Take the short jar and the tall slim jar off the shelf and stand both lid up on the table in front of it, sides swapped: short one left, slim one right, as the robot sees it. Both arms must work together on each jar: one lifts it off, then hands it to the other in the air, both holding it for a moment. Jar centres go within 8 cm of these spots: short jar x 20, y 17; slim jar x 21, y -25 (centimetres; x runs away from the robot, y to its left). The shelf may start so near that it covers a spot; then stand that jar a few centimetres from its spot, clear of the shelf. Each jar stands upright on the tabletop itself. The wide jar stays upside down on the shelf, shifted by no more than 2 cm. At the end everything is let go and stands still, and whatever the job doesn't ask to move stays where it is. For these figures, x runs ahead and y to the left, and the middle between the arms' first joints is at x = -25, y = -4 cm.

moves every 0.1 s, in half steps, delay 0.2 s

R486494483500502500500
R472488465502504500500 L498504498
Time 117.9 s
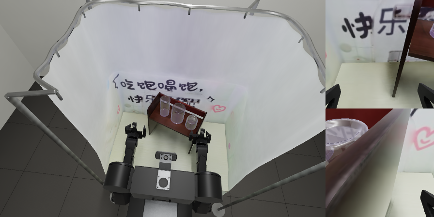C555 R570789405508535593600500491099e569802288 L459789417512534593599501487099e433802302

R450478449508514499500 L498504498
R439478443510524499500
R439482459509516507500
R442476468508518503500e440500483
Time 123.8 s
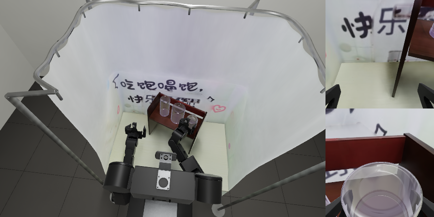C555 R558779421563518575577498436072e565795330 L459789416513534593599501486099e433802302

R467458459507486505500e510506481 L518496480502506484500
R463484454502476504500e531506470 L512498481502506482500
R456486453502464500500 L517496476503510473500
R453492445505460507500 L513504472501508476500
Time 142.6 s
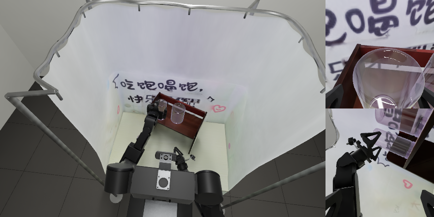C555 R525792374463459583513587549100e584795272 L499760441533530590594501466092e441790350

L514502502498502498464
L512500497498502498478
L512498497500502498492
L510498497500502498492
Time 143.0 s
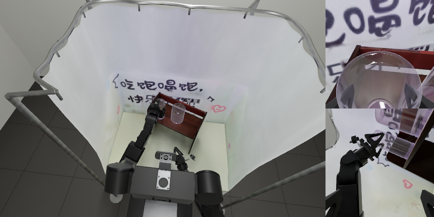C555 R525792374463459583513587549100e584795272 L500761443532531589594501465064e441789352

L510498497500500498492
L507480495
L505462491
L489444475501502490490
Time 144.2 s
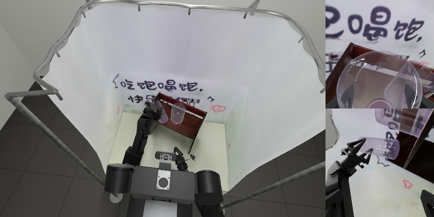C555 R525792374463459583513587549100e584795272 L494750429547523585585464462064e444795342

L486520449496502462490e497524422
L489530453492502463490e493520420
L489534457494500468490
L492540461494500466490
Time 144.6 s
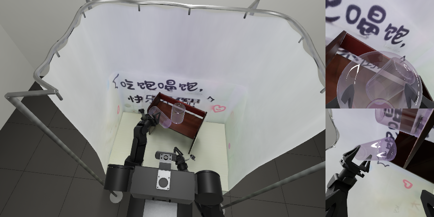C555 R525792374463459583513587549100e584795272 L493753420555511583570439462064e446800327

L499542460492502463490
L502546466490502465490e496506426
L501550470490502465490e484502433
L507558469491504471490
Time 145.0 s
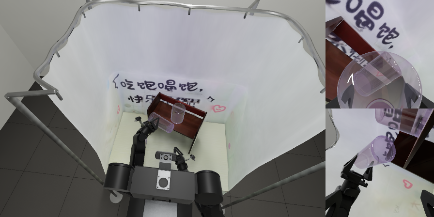C555 R525792374463459583513587549100e584795272 L492759412558498582549421463064e448803311

L503564472489504471490
L503564473486504467490e487496443
L505562475486502465490e486496451
L511562473488504469490
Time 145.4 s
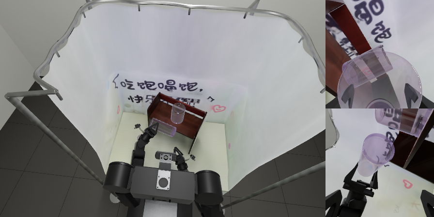C555 R525792374463459583513587549100e584795272 L493767407558485580525409465064e447803299

L515560474489506473490
L512548483490504481490e480496480
L511536487493502489490e471496491
L516530480498506496490
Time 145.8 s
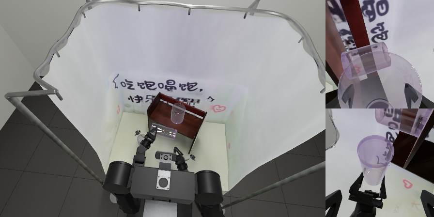C555 R525792374463459583513587549100e584795272 L494775403554476580502404471064e447803291

L504534483
L506532483496502498490
L508524485498504496490e468496498
L509524487496504496490e464496500
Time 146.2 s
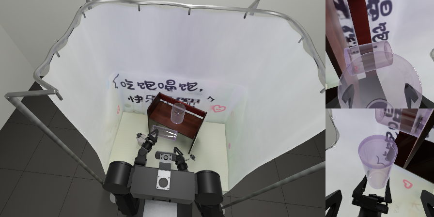C555 R525792374463459583513587549100e584795272 L495779401553474580496404471064e445802290

L508526485498506502490
L505522487
L507518487
L505514489e483498496
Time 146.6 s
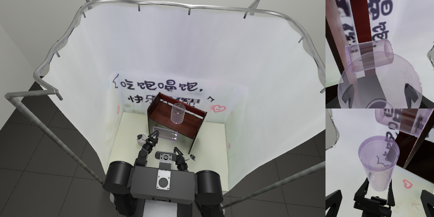C555 R525792374463459583513587549100e584795272 L496782400553472580492404471064e442802290

L503508492e484498498
L503508492
L501506494
L501506494
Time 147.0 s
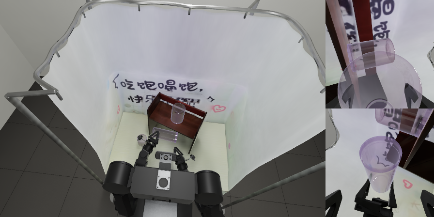C555 R525792374463459583513587549100e584795272 L496783400553472580492404472064e442802290

L501506494
L501504494
L500502496
hold
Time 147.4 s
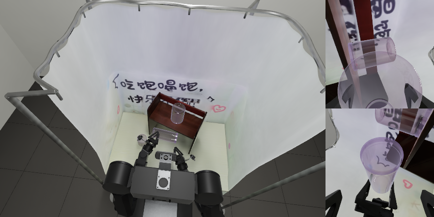C555 R525792374463459583513587549100e584795272 L497784399554473580493404473064e441802290

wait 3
R492492521
R482484540
R474466557504502504500
R473458561507502505500
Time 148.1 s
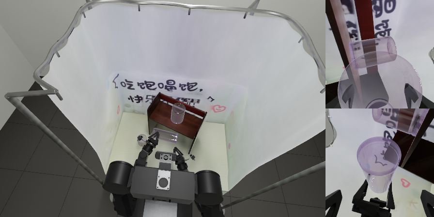C555 R525793374463461584514587547100e584795272 L496784399554473580493404473064e440802290

R473466545507500505500
R478476535
R477484531
R479484529
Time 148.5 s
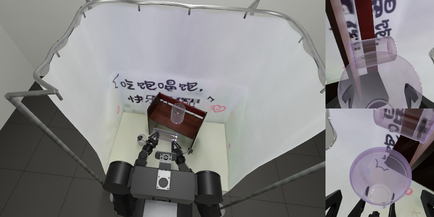C555 R522787385464458584515586549100e580798281 L496784399554474580493404473064e440802290

R482484522
R484488516
R483490514
R484488516
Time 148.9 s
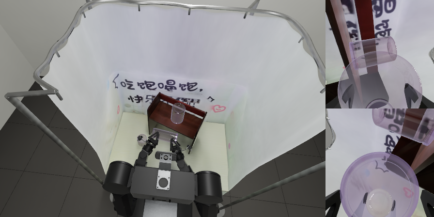C555 R520785389465458584515586549100e578799285 L496784399554474580493404473064e440802290

R484488518
R484488518
R484490516
R485492510500498502460
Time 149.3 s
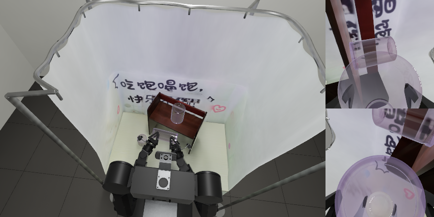C555 R519784392465458584515586549100e577800287 L496784399554474580493404473064e440802290

R489494505500498502460
R488494503500496504472
R488494503500498504489
R490496503500498502490
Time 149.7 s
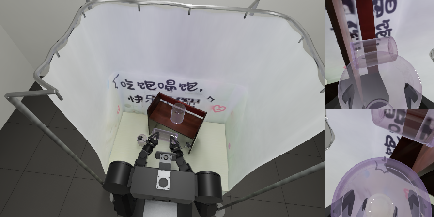C555 R518784393464458584515586549068e576800288 L496784399554474580493404474064e440802290

R488494503500498502490
R490494503
R492496501
R492496501
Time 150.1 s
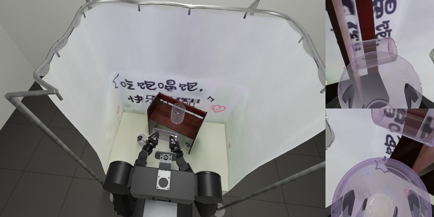C555 R518784393464458584514586549067e576800288 L496784399553474580493404473064e440802289

R494496501
R494496501 L504498500
R496496500 L504498500
R496496500 L504498500
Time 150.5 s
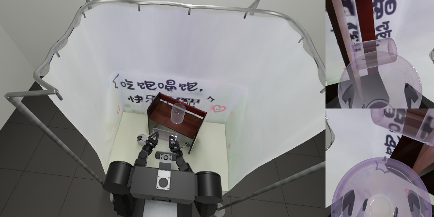C555 R518784393465458584514586549067e576800289 L496784399553474581493404473064e440802289

R496496500 L506498499
R498496500 L504500500
R498496500 L504500500
R498496500 L506500499
R498498498 L506500499
R498498500 L506500497
R498498500 L506500497
R498498498 L506500499
R498498498 L506498499500502498536
R498498500 L504500500498502498536
L500502502498498498525
R514504500 L493498505500496500506
R514504500 L492500503
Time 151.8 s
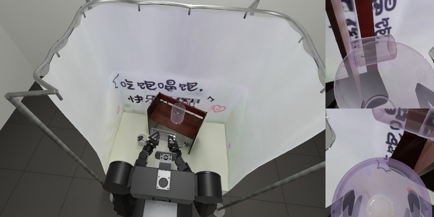C555 R515783393464458583512586549067e575801289 L497784398555474579492404473096e440802290

R510504501 L494500503
R510504501
R519512486 L486504485
R525518469 L476510468
R539528457 L467518455
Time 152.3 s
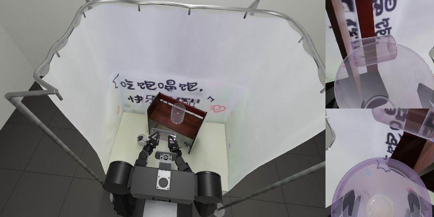C555 R516783393464458583513586549067e576800288 L497784398555473579492404473098e440801289

R551532452496500496490 L461524454
R548524464 L466516464
R553516468492504483490 L468514463
R559516471487506471490 L465510460
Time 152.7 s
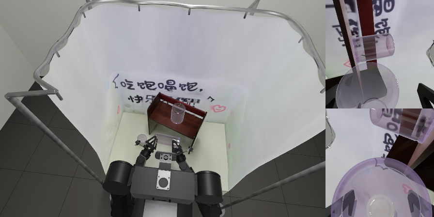C555 R523788386462460583514586548067e582798282 L492787391554474580492404474098e437799281

R552510476492506479490 L471506473
R538500480496504478490 L478512480
R534498480491504473490 L479506478
R556500476488504467490 L480508482
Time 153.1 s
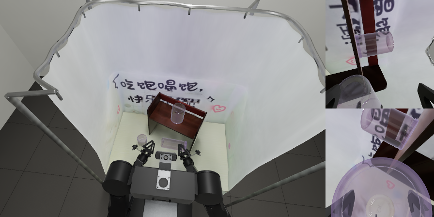C555 R534793382460473588530587540067e593792274 L488789384554473580492404473099e433797275

R557504473488504465490e543462455 L487510491
R552498480488506467490e532466462 L494502499
R552498480488506469490 L494500501
R552498482490502465490 L494500501
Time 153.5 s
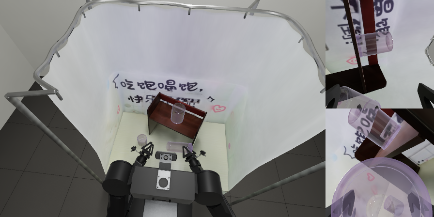C555 R545797378460493591552580529067e600785268 L486790382554474580492404474099e432796273

R555502484488504465490 L494500501
R553502484488504467490 L494500501
R551502484488504467490
R551506488488504465490
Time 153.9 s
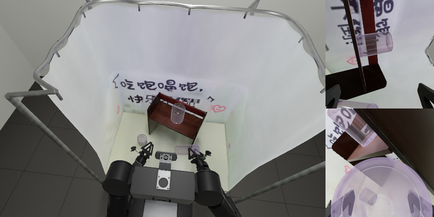C555 R555799376463510592569569520067e607779264 L486790382554474580492404474099e431796273

R549508488488504467490
R547514491486504467490e517480492
R547520493486504465490e514484496
R541524503488506467490
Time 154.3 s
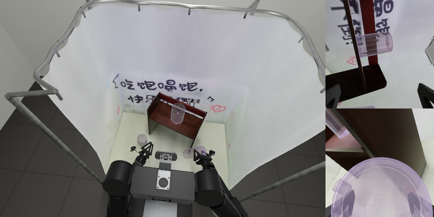C555 R568804374473531591587548509067e614772263 L485790382554474580493404473099e431796273

R534532512488504467490
R516536530486502469490
R511542541484504468490
R504542554486504469490
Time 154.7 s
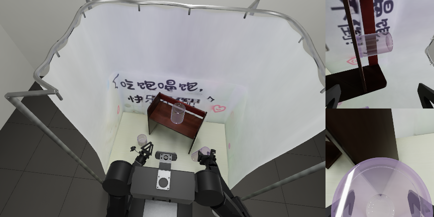C555 R577810375488546588597524501067e615772266 L485790382554474580493404473099e431795273

R496548557485504474490
R493536541490502485490
R495536541
R499542540
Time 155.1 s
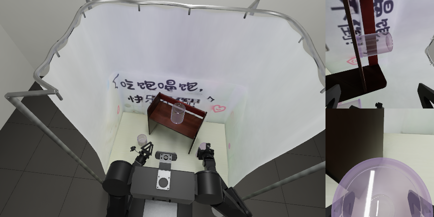C555 R580816385502555583600501497067e614777279 L485790382554474580493404473099e431795273

R501546544496502498490
R499526526
R494528517
R490530515
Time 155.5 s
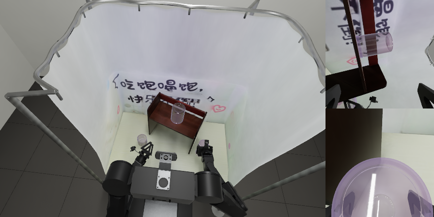C555 R582822393504556582600499495067e612781286 L485790382554474580493404473099e431795273

R490532519
R492526515
R493522511
R491522507
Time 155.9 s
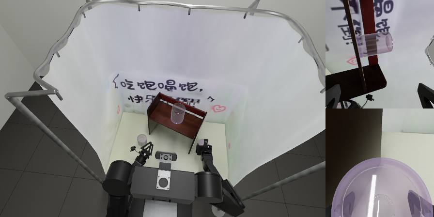C555 R582826396504557582600499495067e610782289 L485790382554474580493404473099e431795273

R489520505
R488522503
R489522505
R491518505
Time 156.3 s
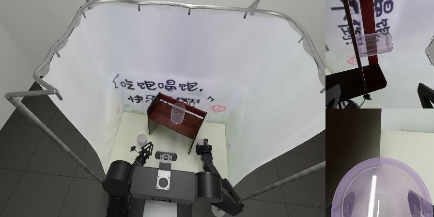C555 R582829397505557582600499495067e609783290 L485790382554474580493404473099e431795273

R490510503
R488506501
R488506501
R488506501
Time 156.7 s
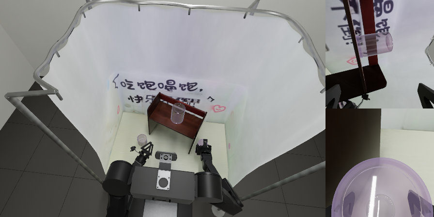C555 R582831398505557582600499495067e609784291 L485790382554474580493404473099e431795273

R488506501
R490504501
R496502500
hold
hold
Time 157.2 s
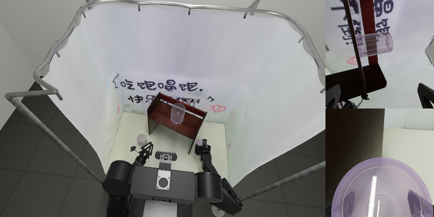C555 R581831398504557582600499496067e608784291 L485790382554474580493404473099e431795273

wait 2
R498500500500500500522
R498500500500500500522
R498500500500500500515
hold
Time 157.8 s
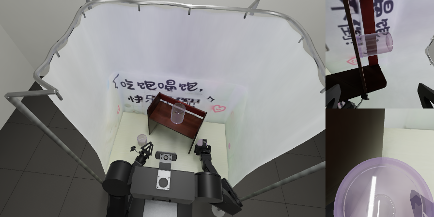C555 R581832398504557582600499496079e608784291 L485790382554474580493404473099e431795273

hold
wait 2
R500488484
R498476466
R496458446
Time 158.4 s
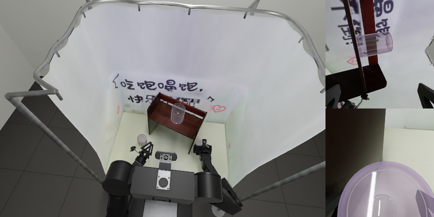C555 R580831398504557582600499496087e608784290 L485790382554474580493404473099e431795273

R500452430
R505444435504498500508
R502440443504498500508
R505448451504500500509
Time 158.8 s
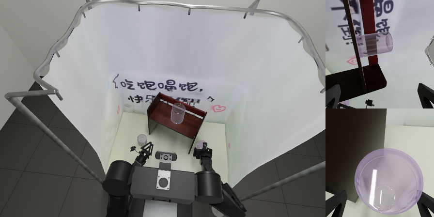C555 R579826388503558581600500496089e611781283 L485790382554474580493404473099e431795273

R501452456504500500506
R505470473
R505478491
R510486501
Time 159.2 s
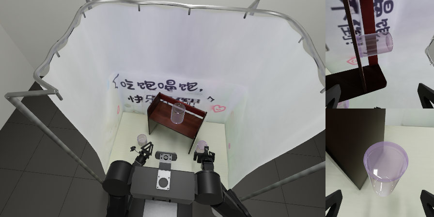C555 R578819378503558582600501496099e614777275 L485790382554474580493404473099e431795273

R510486501
R510486499
R510486501
R506492497
R502498496
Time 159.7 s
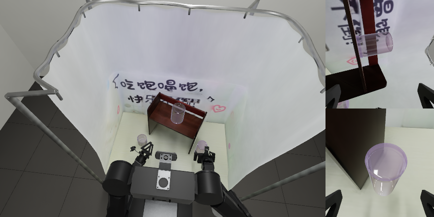C555 R578818378503557582600500496100e614776274 L485790382554474580493404473099e431795273

hold
hold
hold
hold
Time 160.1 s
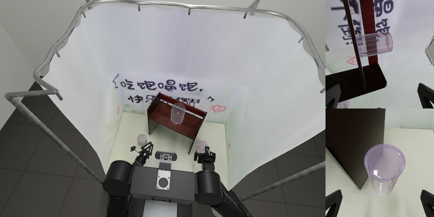C555 R579817378503557582600500496100e614776274 L485790382554474580493404473099e431795273

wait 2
R506518517500500500493
R510534535500500500493
R518552552
R513560561
R505548540
R499546530
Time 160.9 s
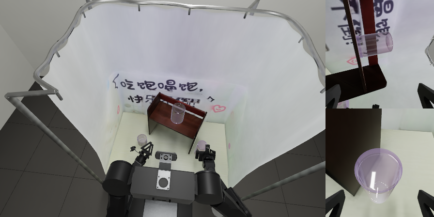C555 R582821385504556583600499496092e614778278 L485790382554474580493404473099e431795273

R494544537
R492534533
R495528525
R492530521
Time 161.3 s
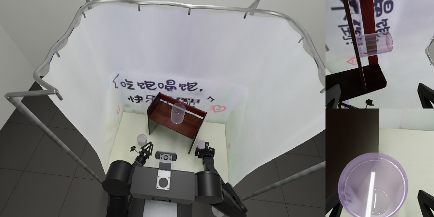C555 R583827391505556583600498495092e611781284 L485790382554474580493404473099e431795273

R492524519498500502464
R491514511498500502464
R490514503498500502479
R490512503498500502489
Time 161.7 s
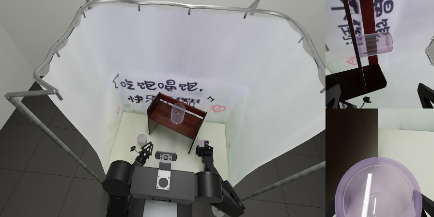C555 R584830395505556583600498495073e610782287 L485790382554474580493404473099e431795273

R490514501496498502489
R488512501496498502489
R491504505
R493494505
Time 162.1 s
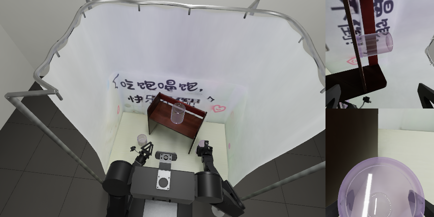C555 R583830395505556583600498495068e610782288 L485790382554474580493404473099e431795273

R493494513
R492494519
R495494523
R498494516
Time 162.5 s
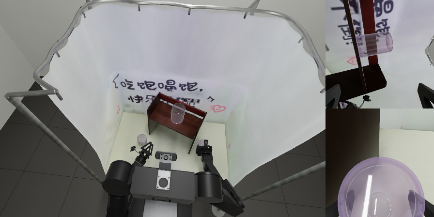C555 R583830396504557582600499496068e610783289 L485790382554474580493404473099e431795273

R499500512
R497506512
R497506512
R498510504
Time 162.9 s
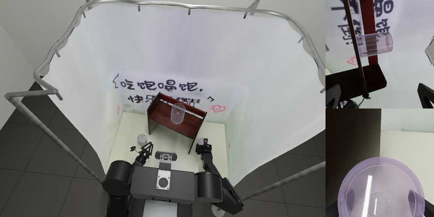C555 R582830399504557582600499496068e609783291 L485790382554474580493404473099e431795273

R500514498
R500514498
R498512498
R498510498
